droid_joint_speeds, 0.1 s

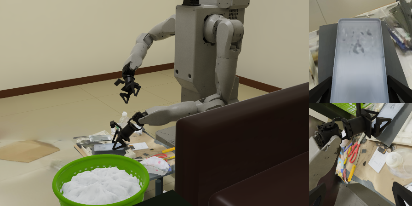R joints 6 -70 29 123 -99 -27 -3, 398 -172 256, 37 73 -57, 29 -68 -68, 88. L joints 4 0 -21 -82 -4 41 8, 600 -23 63, 62 -32 -71, -46 -89 0, 73. Camera 1364 1494 927, -53 -78 -34, -83 56 0

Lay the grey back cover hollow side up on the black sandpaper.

[0.00, 0.00, 0.00, 0.00, 0.00, 0.00, -0.01, 0.00, -0.02, 0.01, 0.00, 0.03, 0.01, -0.06, 0.00, 0.22]
